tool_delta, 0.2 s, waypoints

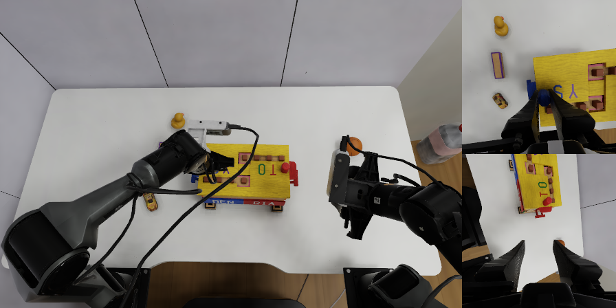R 209 614 179, -24 89 40, 22 -35 91, 55. L -97 703 278, 3 97 26, 100 -2 -5, 20. Camera 854, -3 92 40, 100 4 0

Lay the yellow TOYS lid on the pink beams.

R500501501500501500501 L501501501502500500524
